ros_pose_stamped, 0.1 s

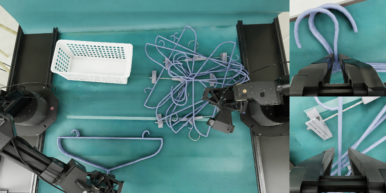R 29 -277 45, 8 -3 -100, 34 94 0, 17. L -259 160 31, 1 1 -100, 24 97 1, 4. Camera -144 5 799, 26 1 -97, 0 -100 -1
right_pose: {position: {x: 0.0290, y: -0.2769, z: 0.0454}, orientation: {x: 0.171, y: 0.984, z: -0.006, w: 0.044}}
right_gripper: {position: 0.0166}
left_pose: {position: {x: -0.2590, y: 0.1601, z: 0.0313}, orientation: {x: 0.122, y: 0.993, z: 0.004, w: 0.004}}
left_gripper: {position: 0.0040}

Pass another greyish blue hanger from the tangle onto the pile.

right_pose: {position: {x: 0.0294, y: -0.2782, z: 0.0451}, orientation: {x: 0.171, y: 0.984, z: -0.007, w: 0.048}}
right_gripper: {position: 0.0000}
left_pose: {position: {x: -0.2590, y: 0.1601, z: 0.0314}, orientation: {x: 0.125, y: 0.992, z: 0.003, w: 0.004}}
left_gripper: {position: 0.0168}
